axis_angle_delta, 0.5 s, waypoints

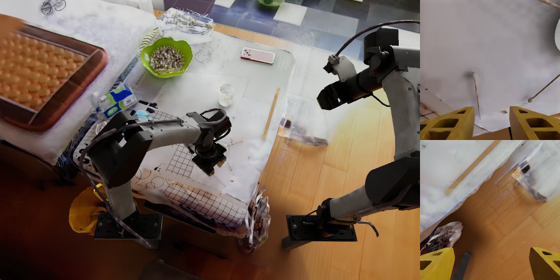R 322 -311 274, 38 16 -91, 44 -90 2, 61. L 193 32 45, -13 -25 -96, 70 -71 9, 26. Camera -159 45 849, 50 1 -87, 1 -100 0

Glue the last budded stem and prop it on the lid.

right position: -3.1 -3.1 3.8; rotation: 0.12 -0.16 -0.98 18.1; gripper: 7.6
left position: 0.0 0.0 0.0; rotation: -0.18 0.96 0.23 0.1; gripper: 2.6
